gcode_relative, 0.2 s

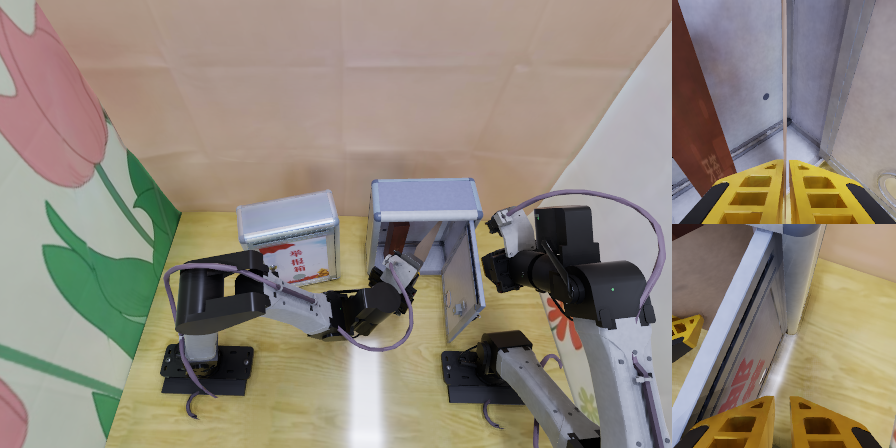R 148 -271 246, 54 20 -82, 34 -94 0, 7. L 185 -137 130, 75 -62 -25, -64 -77 0, 1. Camera -163 1 873, 53 3 -85, 3 -100 -2

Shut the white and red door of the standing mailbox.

T1 G91 G1 X0.0 Y0.0 Z0.0 A0.0 B0.0 C0.0 S6.5
T2 G91 G1 X12.7 Y-4.4 Z-0.7 A0.0 B0.1 C-0.5 S0.2
